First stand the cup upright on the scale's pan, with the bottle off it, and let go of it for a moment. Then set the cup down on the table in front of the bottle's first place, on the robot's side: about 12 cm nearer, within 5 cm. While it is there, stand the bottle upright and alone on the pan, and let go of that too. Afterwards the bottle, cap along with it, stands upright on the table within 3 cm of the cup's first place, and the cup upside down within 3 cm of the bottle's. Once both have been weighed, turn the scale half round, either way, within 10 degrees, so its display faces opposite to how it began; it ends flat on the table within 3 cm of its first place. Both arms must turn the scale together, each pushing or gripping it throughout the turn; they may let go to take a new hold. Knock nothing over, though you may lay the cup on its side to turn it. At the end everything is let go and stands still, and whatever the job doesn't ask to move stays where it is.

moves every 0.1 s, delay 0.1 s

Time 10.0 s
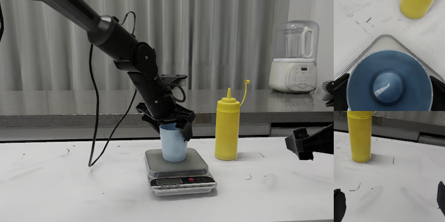C512 R574541377490533594598485515099 L508551410536582543577500436074

L501499497
L501499497
L500499497
L500499497
L500499497
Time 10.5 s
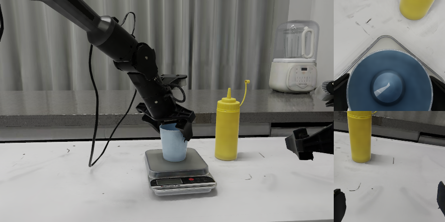C512 R574541377490533594598485515099 L508551410537582544577500436074

L501499497
L501499498
hold
hold
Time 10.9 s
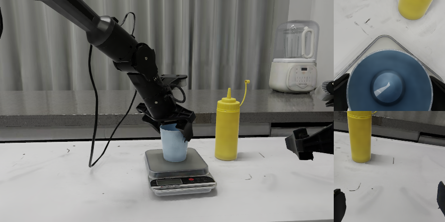C512 R574541377490533594598485515099 L509551410537582544576500435074

hold
R500486502502500500500 L499500500500500500525
R500472503504500500500 L499500500500500500525
R495468506501497501500 L500499500500500500516
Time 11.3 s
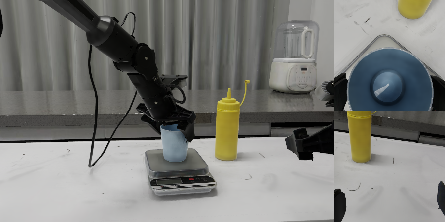C512 R574541377490533594598485515099 L509551409537582544576500435090

R490466507498495501500 L500498501
R481466513493491501500 L499487499
R474465518489488501500 L497477497
R469467522488487500500 L493466493
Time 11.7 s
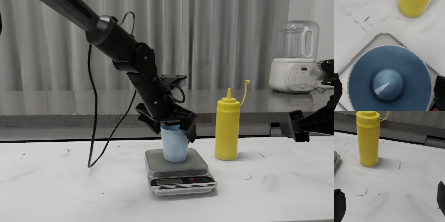C512 R571535378485537592597487521099 L508551409537582543576500435098

R467471524488487500500 L491459491502500499500
R471477521490490500500 L490463491
R469481521490490500500 L485470485503500498500
R466483523490490499500 L479478480503500497500
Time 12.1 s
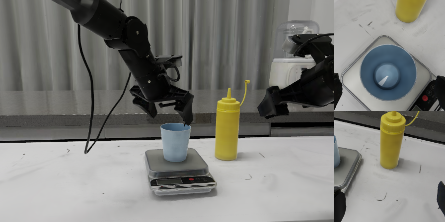C512 R559527385472553580592491538099 L505538405538581544576500435098

R466485523491491499500 L476484477503500498500
R464488522491491499500 L474492475503500498500
R463491522492491499500 L473497474504500497500
R462492521492491498500 L472501474504500497500
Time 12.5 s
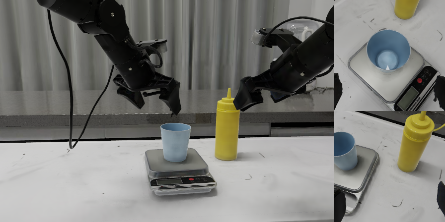C512 R549526391466563570588494548099 L499531397540579547576499435098

R460495519492491498500 L473504475505500497500
R460497517493492498500 L474506476505500497500
R460498515493492498500 L475508477505499497500
R462499512494493499500 L480509483504500498500
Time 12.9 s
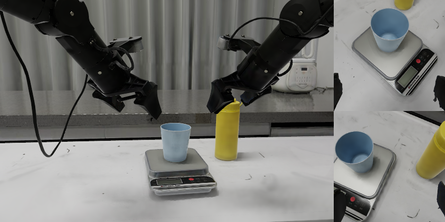C512 R534530397462574556581497559099 L487531385544574551576499435098

R466499510495494499500 L486509489503500498500
R471497507496495499500 L492509494
R476495505497496500500 L495509497
R482491503499497500500 L497508499
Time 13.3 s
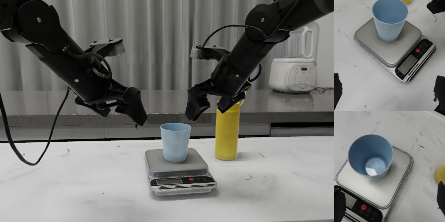C512 R523535400462580547576498565099 L482532378546571553576500435098

R486490502500498501500 L500507502
R488488501500498501500 L501507504
R490487501 L502507506
R492486501501499501500 L502507506
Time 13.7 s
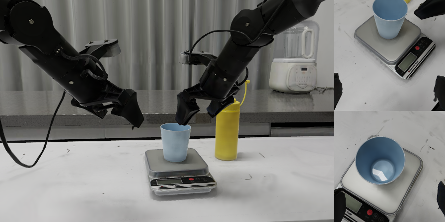C512 R518538401462582543574499567099 L481532377546571554576500435098

R492486500501499501500 L503506506
R493486500501499501500 L503506506
R494485501501498501500 L502507505
R497483501 L501505504
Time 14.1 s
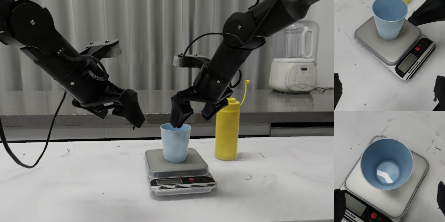C512 R515539401462583541574500568099 L481533378546570554576500435098

R498482500 L501503502
R499481499
R500481499
R500481499
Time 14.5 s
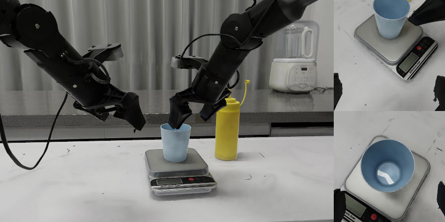C512 R515540402462583540573500568099 L482534378546571553576500435098

R500481499
R500482499502500502500
R500487499
R500493499
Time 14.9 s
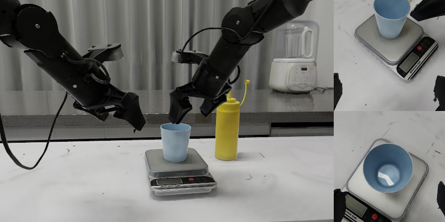C512 R515537402461582541573500568099 L481534379545571553576500435098

R500497499
hold
hold
hold
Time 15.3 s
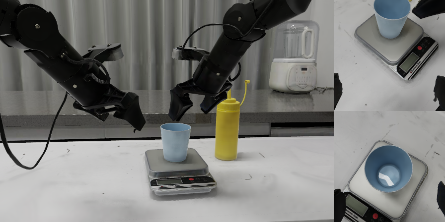C512 R515535401461582542573500568099 L481534379545571554576500435098

hold
R497505504
R494511507
R489521513
R485529517
R483533519
R483532520
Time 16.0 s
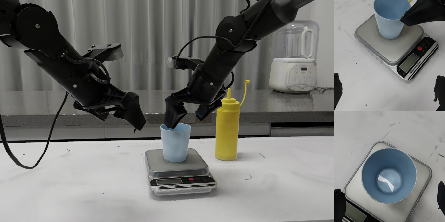C512 R512542404461583541573500568099 L481534379545571554576500435098

R488521515
R490515512
R491512510
R493508508502500501466
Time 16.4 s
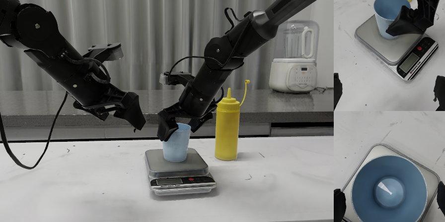C512 R508550408462583541573500569099 L481534379546571554576500435098

R496504505502500501467
R498500503502500501480
R499500502502500501494
R500500502501500501494
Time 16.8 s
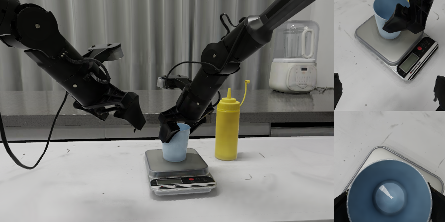C512 R506551409461582541573500569072 L481534379546571554576500435098

R500500502501500501494
R501492501501500500504
R501484500
R501476499
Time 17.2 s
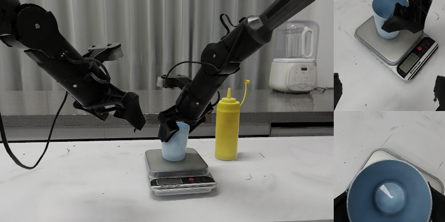C512 R506551410460582542573500569072 L482534379546571554576500435098

R501469500
R501476500
R501485500
R501492500
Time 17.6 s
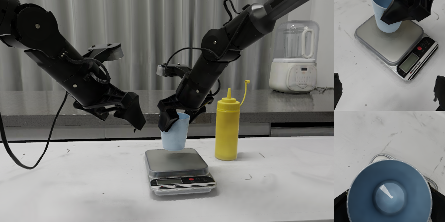C512 R506544410460582542573500568072 L482534379546571554576500435098

R501494500
R501494500
R501494500
R501494500
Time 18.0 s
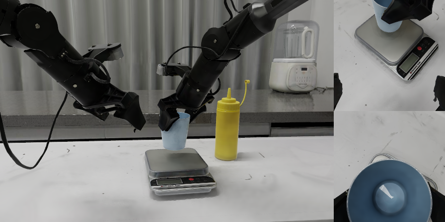C512 R506544410461582542573500568072 L482534379546571554576500435098

R500496500
hold
hold
hold
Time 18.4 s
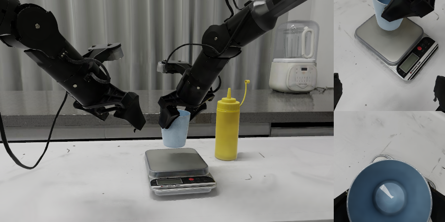C512 R506543410461582542573500568072 L482534379546571554576500435098

hold
R511500501500503500500
R523501502500505500500
R535503500499508500500
R544505500499510500500
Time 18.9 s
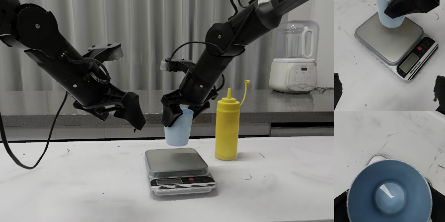C512 R510542410461581544575500566072 L482534379546571554576500435098

R545505499499510500500
R544506498500511500500
R544507496500511500500
R544509494499511500500
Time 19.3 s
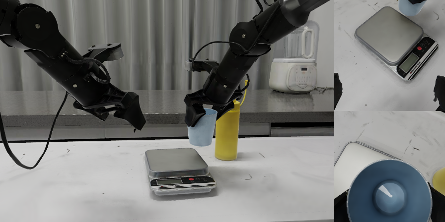C512 R524542410467582548582500557072 L482534379546571554576500435098

R544511492499511500500
R544513490499512500500
R540515490499511500500
R533523491499510500500
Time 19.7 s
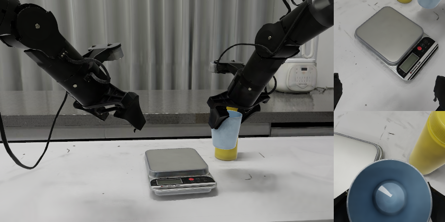C512 R539543407473581552588500547072 L482534379546571554576500435098

R526529493499508500500
R518526495499505500500
R510525498
R505525500
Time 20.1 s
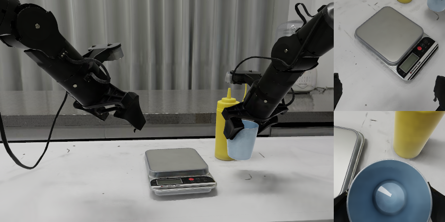C512 R547549405477581554592500540072 L482534379546571554576500435098

R502526501
R502527500497501500500
R502524500497501500500
R502522499497501499500
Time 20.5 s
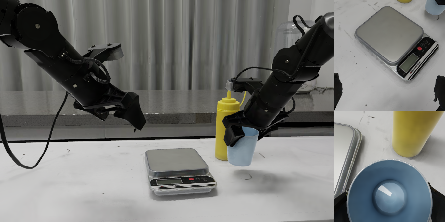C512 R547553405476580555592500540072 L482534379546571554576500435098

R503522499497501499500
R503522499497501499500
R502522498497501499500
R503520498
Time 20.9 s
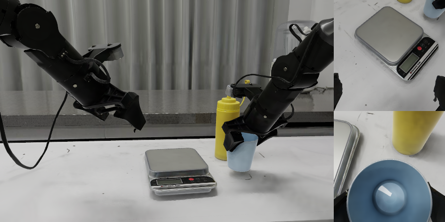C512 R547556405476580555592500540072 L482534379546571554576500435098

R503517498
R502514498
R502513498
R502513497
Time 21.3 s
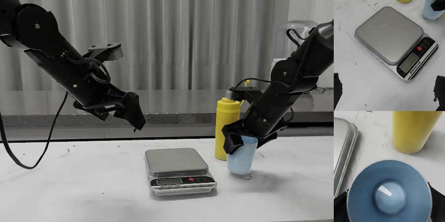C512 R547557406477580555592500539072 L482534379546571554576500435098

R502512497
R502510497
R501506499
R501503500
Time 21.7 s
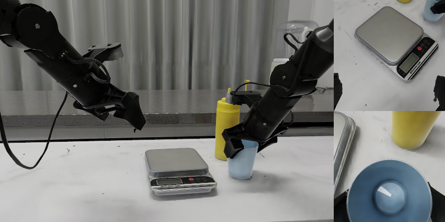C512 R547560405477582553592500539072 L482534379546571554576500435098

hold
hold
hold
R501500500500500500527
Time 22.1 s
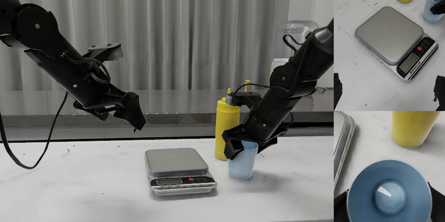C512 R547561405478582553592500539072 L482534379546571554576500435098

R501500499500500500527
R500500499500500500516
hold
hold
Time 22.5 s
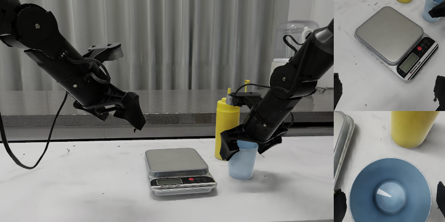C512 R547561405478582553592500539098 L482534379546571554576500435098

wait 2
R501491498
R501481496
R502466495501500500500
R502455496502500501500
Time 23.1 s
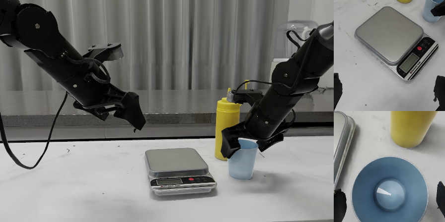C512 R548558404478582553592500539098 L482534379546571554576500435098

R503451507506502502500
R503452517509503503500
R504455529513505505500
R505457537516505506500
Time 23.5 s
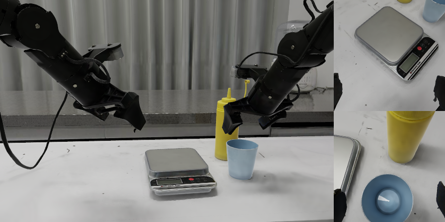C512 R549543407477577559593500537098 L482534379546571554576500435098

R505463534516505505500
R504467530514504505500
R502479520509502503500
R501487513505501502500
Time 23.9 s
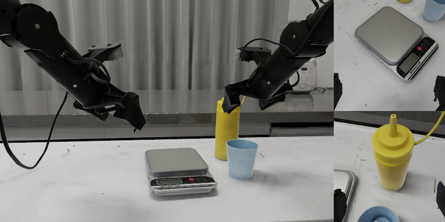C512 R550534416476567570595500532098 L482534379546571554576500435098

R499492508503500501500
R499492507503500501500
R499492507503500501500
R499492506503501501500
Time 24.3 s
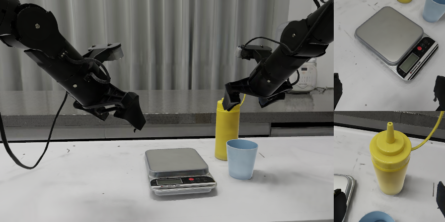C512 R550533417476566571595500532098 L482534379546571554576500435098

R499494505
R499496503
R498498502
R498499501
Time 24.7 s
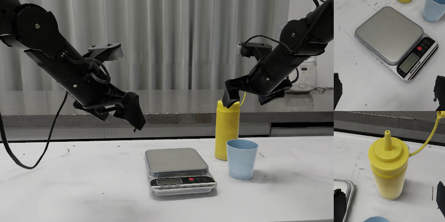C512 R550531418476564573595501531098 L482534379546571554576500435098

hold
hold
hold
R498505505
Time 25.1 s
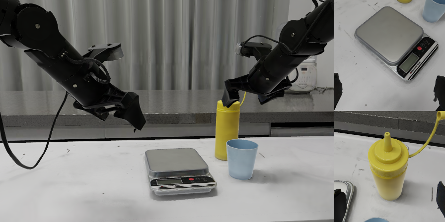C512 R550531419476564573595500531098 L482534379546571554576500435098

R497509511
R494517521
R492522528
R494516521
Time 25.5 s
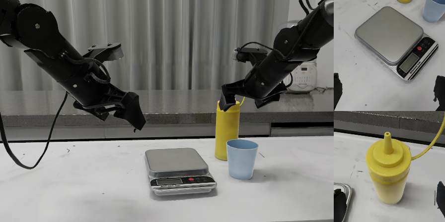C512 R549535423476565573595500531098 L482534379546571554576500435098

R494516522
R492517526
R493514523
R494511519
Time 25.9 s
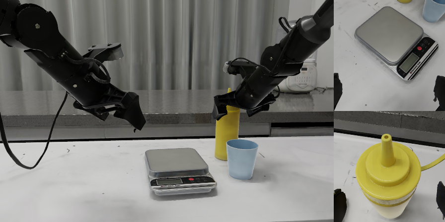C512 R546543431476565572595500531098 L482534379546571554576500435098

R495508516
R497502511502500500460
R499498505502500501460
R500494502502500501471
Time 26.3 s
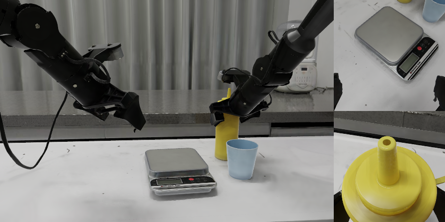C512 R544548436476566572595500531074 L482534379546571554576500435098

R500493500502500501490
R500493500502500501492
R500493500502500500492
R500493500502500500493
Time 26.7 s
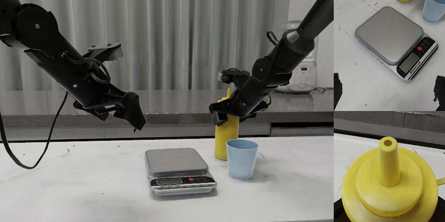C512 R544548436476565572595500531062 L482534379546571554576500435098

R501491500
R501489500
R500476499
R500464499
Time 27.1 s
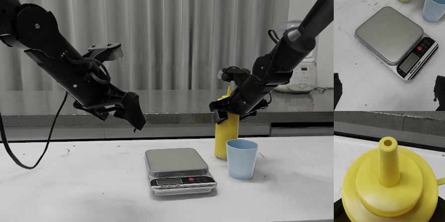C512 R544546436476564573595500531062 L482534379546571554576500435098

R500462499
R501466499
R501477498
R501483498
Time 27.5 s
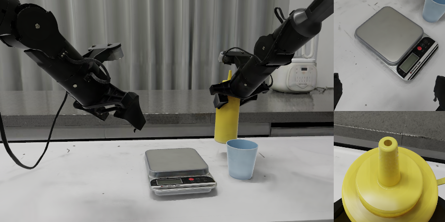C512 R544535437476563574595500531062 L482534379546571554576500435098

R500489498
R500494498
R501496499
R501497499
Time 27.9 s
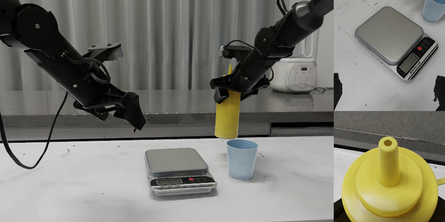C512 R544532436476564573595500531062 L482534379546571554576500435098

R500497499
R500497499
R500497500
hold
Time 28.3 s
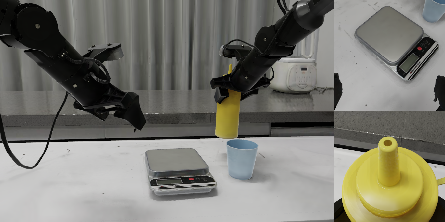C512 R544532436476564573595500531062 L482534379546571554576500435098

hold
hold
hold
R491500496500497500490
R481500493500495500490
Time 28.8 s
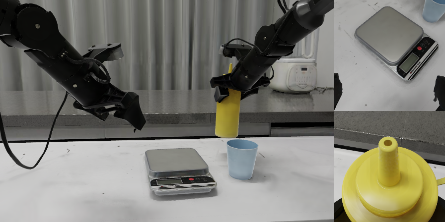C512 R544531436476564573595500531062 L482534379546571554576500435098

R470499487500492500490
R463500482499490501490
R466501482499490501490
R466502480499490500490
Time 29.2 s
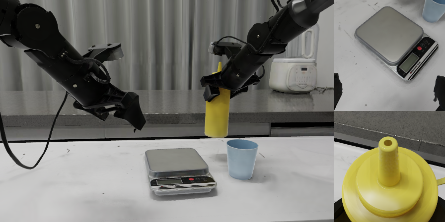C512 R536530433470563571592499539062 L482534379546571554576500435098

R465503477498490500490
R466504477498490500490
R467504475498490500490
R467505473499489500490
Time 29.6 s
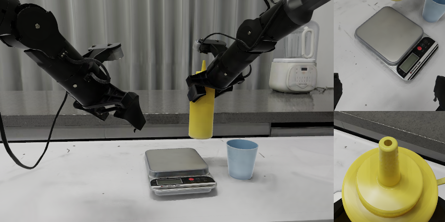C512 R523529425460563567586500552062 L482534379546571554576500435098

R468505473498490500490
R470506473499490500490
R473507475499491500490
R477508478499492500490
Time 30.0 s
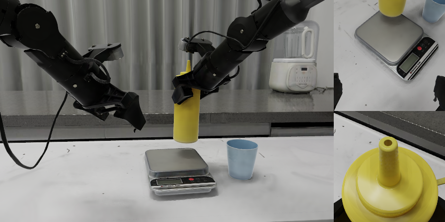C512 R513529416452563561579500562062 L482534379546571554576500435098

R485506486499494500490
R490510491500496500490
R493514493
R494517494499499501490
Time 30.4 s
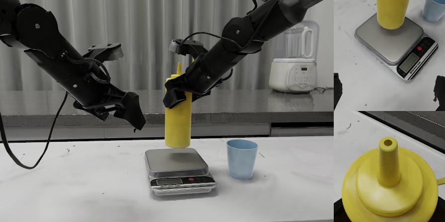C512 R508530411448564557574499567062 L482534379546571554576500435098

R494517495
R496515497499499500490
R497515498
R499516499
